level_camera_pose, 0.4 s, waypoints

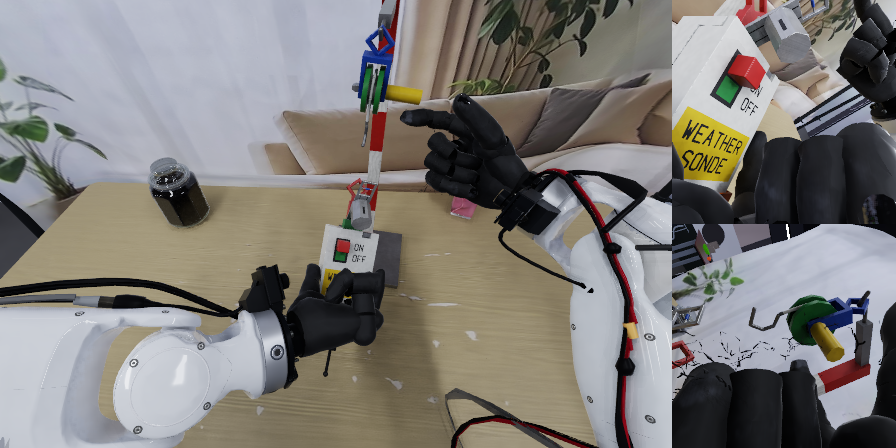R 100 184 321, -67 -72 20, 36 -54 -76, 67, tips -12 -102 213, 3 -187 206, -4 -128 129, 4 -129 100, 23 -132 101. L 16 350 244, 5 19 98, 99 12 -8, 69, tips -43 110 201, -22 199 197, -21 139 96, -6 135 87, 10 128 81. Camera 621, -1 74 68, 100 1 0
R525546330433428520536446424067t500500500i500500500m500500500r500500500l500500500 L504587311505519598599512492069t500500500i500500500m500500500r500500500l500500500

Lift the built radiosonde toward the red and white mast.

R525548326448419527543448426070 L506580313521502598598499479026i500499500
